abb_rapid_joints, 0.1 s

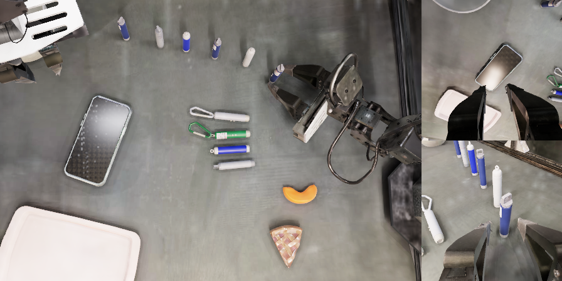R joints -36 22 69 1 -71 1, 221 -174 30, 56 75 -35, 80 -60 0, 31. L joints 31 -3 10 1 84 -83, 167 184 199, 0 2 -100, 37 -93 -2, 25. Camera -3 1 701, 16 -7 -98, 0 -100 7
T_ROB_R: MoveAbsJ [-35.6,21.6,68.9,0.6,-70.9,1.0], vmax, fine, tool0;
T_ROB_R: g_MoveTo 30.8;
T_ROB_L: MoveAbsJ [31.3,-3.0,9.7,0.8,83.6,-82.6], vmax, fine, tool0;
T_ROB_L: g_MoveTo 24.9;

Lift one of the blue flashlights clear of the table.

T_ROB_R: MoveAbsJ [-35.5,21.3,68.8,0.7,-70.7,0.8], vmax, fine, tool0;
T_ROB_R: g_MoveTo 32.2;
T_ROB_L: g_MoveTo 26.0;
